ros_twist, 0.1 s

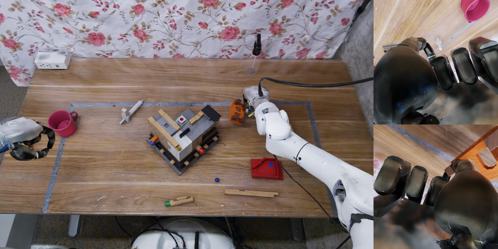R 741 -231 85, 17 13 -98, -97 20 -14, 12, tips 4 -160 235, 4 -181 237, 9 -150 145, 31 -152 139, 49 -153 126. L 447 398 273, -2 -26 -97, 100 -6 0, 0, tips -25 169 216, -27 176 217, -17 159 128, 3 163 122, 21 171 111. Camera 109 -12 1041, 49 1 -87, 2 -100 0

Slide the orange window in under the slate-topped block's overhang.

right_twist: {linear: {x: -0.023, y: 0.006, z: 0.008}, angular: {x: 0.59, y: -0.29, z: -0.32}}
right_gripper: {position: 0.000}
right_thumb: {thumb_x: 0.000, thumb_y: 0.000, thumb_z: 0.000}
right_index: {index_x: 0.000, index_y: 0.000, index_z: 0.000}
right_middle: {middle_x: 0.000, middle_y: 0.000, middle_z: 0.000}
right_ring: {ring_x: 0.000, ring_y: 0.000, ring_z: 0.000}
right_little: {little_x: 0.000, little_y: 0.000, little_z: 0.000}
left_twist: {linear: {x: 0.000, y: 0.000, z: 0.000}, angular: {x: 0.00, y: 0.00, z: 0.00}}
left_gripper: {position: 0.000}
left_thumb: {thumb_x: 0.000, thumb_y: 0.000, thumb_z: 0.000}
left_index: {index_x: 0.000, index_y: 0.000, index_z: 0.000}
left_middle: {middle_x: 0.000, middle_y: 0.000, middle_z: 0.000}
left_ring: {ring_x: 0.000, ring_y: 0.000, ring_z: 0.000}
left_little: {little_x: 0.000, little_y: 0.000, little_z: 0.000}
